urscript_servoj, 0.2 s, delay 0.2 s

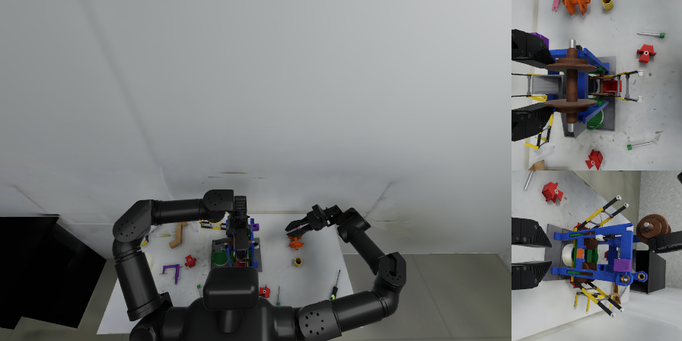R joints -100 -81 112 -93 -57 -10 78, 406 -258 215, -11 81 -57, 99 14 0, 20. L joints 51 158 77 -108 21 -5 -83, 352 -13 318, 18 0 -98, -5 100 0, 53. Camera -91 -56 1232, 67 -3 -74, -2 -100 2
servoj([-1.7383, -1.4144, 1.9606, -1.6284, -1.0024, -0.1777, 1.3591]) # right
rq_move(207) # right
servoj([0.8833, 2.7591, 1.3385, -1.8825, 0.3725, -0.0810, -1.4540]) # left
rq_move(130) # left

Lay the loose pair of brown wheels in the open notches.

rq_move(204) # right
servoj([0.8854, 2.7668, 1.3270, -1.8876, 0.3568, -0.0764, -1.4421]) # left
rq_move(228) # left
